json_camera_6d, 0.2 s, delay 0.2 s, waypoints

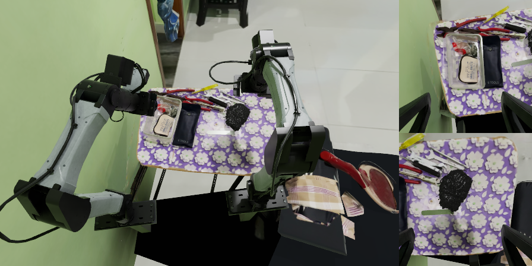R 180 -131 822, -1 23 97, 100 7 -1, 98. L -182 -93 774, 16 -3 99, 97 16 -16, 82. Camera 875, -2 -48 -88
{"right": {"position": [0.180, -0.131, 0.822], "rotation": [0.069, -0.970, 0.232, 0.998, 0.069, -0.010], "gripper": 0.098}, "left": {"position": [-0.182, -0.093, 0.774], "rotation": [0.154, -0.986, -0.060, 0.974, 0.162, -0.157], "gripper": 0.082}}

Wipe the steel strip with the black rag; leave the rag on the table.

{"right": {"position": [0.164, -0.118, 0.888], "rotation": [0.188, -0.935, 0.300, 0.982, 0.172, -0.079], "gripper": 0.098}, "left": {"position": [-0.136, -0.080, 0.799], "rotation": [0.342, -0.926, -0.159, 0.876, 0.376, -0.302], "gripper": 0.076}}
